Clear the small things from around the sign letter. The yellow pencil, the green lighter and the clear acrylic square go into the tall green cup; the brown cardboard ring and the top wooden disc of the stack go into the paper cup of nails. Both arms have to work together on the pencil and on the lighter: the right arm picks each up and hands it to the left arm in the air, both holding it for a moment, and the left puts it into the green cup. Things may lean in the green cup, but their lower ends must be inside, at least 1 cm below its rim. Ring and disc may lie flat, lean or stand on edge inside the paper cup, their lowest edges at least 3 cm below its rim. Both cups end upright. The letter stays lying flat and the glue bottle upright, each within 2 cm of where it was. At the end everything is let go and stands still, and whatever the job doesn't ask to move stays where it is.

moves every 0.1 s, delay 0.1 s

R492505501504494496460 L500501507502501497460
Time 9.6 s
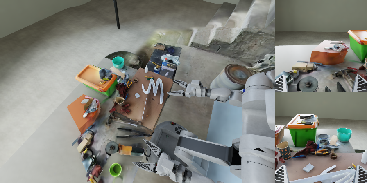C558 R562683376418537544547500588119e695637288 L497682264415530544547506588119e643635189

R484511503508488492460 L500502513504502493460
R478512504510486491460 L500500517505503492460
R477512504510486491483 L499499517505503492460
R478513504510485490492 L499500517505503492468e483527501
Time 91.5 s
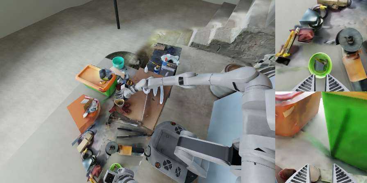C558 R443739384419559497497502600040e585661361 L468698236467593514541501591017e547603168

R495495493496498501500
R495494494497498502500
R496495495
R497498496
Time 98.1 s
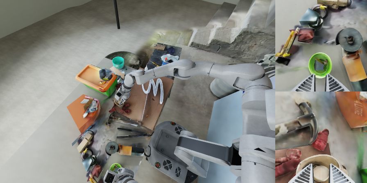C558 R455724360462592491425475561027e569638366 L468698236467593514541501591017e547603168

R499507499
R499506499
R499503499
R499501500
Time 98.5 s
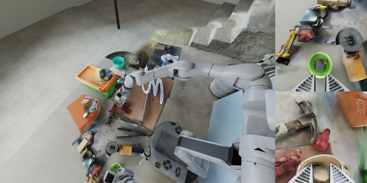C558 R455726360462592491425475561027e569639365 L468698236467593514541501591017e547603168

hold
hold
hold
hold
hold
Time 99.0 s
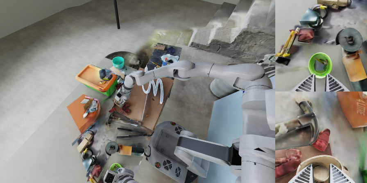C558 R454726360461592491425474561027e569639365 L468698236467593514541501591017e547603168

R499500500500500500514
R500499500500500500505
R500487499
R500475500
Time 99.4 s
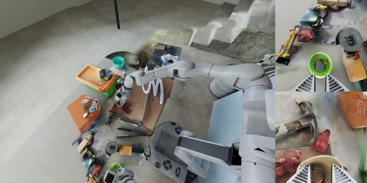C558 R454726359461592491425474561034e569638365 L468698236467593514541501591017e547603168

R501477499497508500500
R502486494495515500500
R504496490494518500500
R507502487493519500500
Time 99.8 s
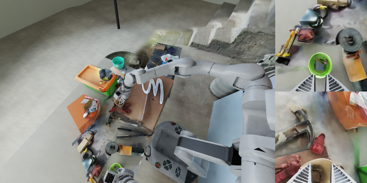C558 R454718358459591492433476570033e569637368 L468698236467593514541501591017e547603168

R509504487492520500500
R510506487492519499500
R511507485493519498500
R510506482492519499500
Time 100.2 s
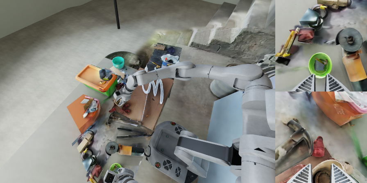C558 R454718355456590496456482588033e570643364 L468698236467593514541501591017e547603168

R511507480492518499500
R512509481492518498500
R512509478492518498500
R511509476491518499500
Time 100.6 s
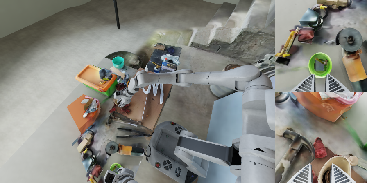C558 R455718351454589499481491598033e570649355 L468698236467593514541501591017e547603168

R507508488493517500500
R508513488494514499500
R508518488496506498500
R505520494e504503507
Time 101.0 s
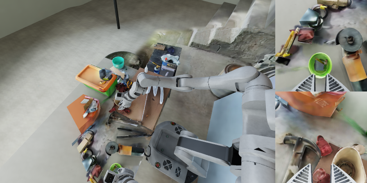C558 R457721348454589502502498600033e571653349 L468698236467593514541501591017e547603168

R501512504e504500516
R497502517
R497497515
R499497512
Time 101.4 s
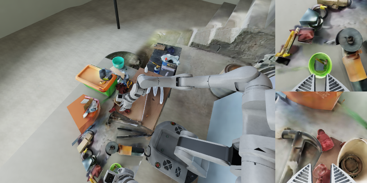C558 R458726349455589501502500600033e573653351 L468698236467593514541501591017e547603168

R499486508
R499476503e498491512
R506468504e501493517
R510466516
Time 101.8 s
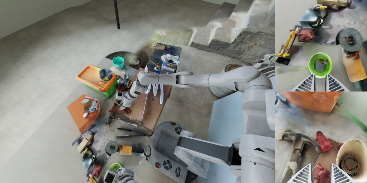C558 R458720351455589501502500600032e572651355 L468698236467593514541501591017e547603168

R514467518
R517470515
R510480515
R502491510
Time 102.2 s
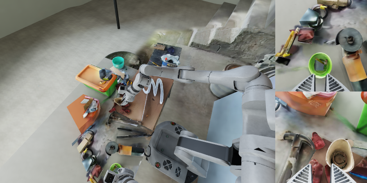C558 R463709356455589501502500600032e574649363 L468698236467593514541501591017e547603168

R501498500
R501498498
R501499498
R501499498
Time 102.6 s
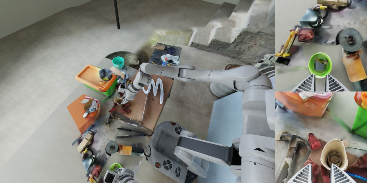C558 R464708358455589502503500600032e575649365 L468698236467593514541501591017e547603168

hold
hold
hold
hold
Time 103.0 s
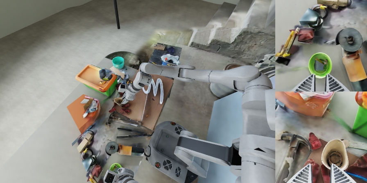C558 R464707357455589501502500600032e575648365 L468698236467593514541501591017e547603168

hold
hold
hold
hold
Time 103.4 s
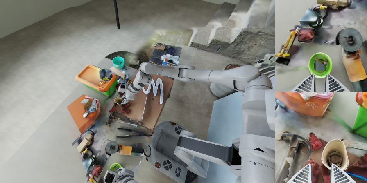C558 R464707357455589501502500600032e574648365 L468698236467593514541501591017e547603168

hold
hold
hold
hold
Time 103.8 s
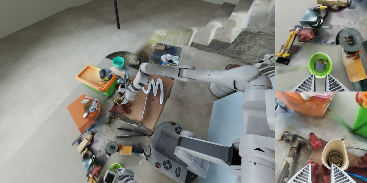C558 R464707357455589501502500600032e574648365 L468698236467593514541501591017e547603168

hold
hold
hold
hold
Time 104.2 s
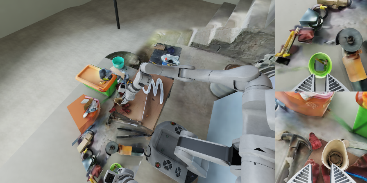C558 R464707357455589501502500600032e574648365 L468698236467593514541501591017e547603168

done
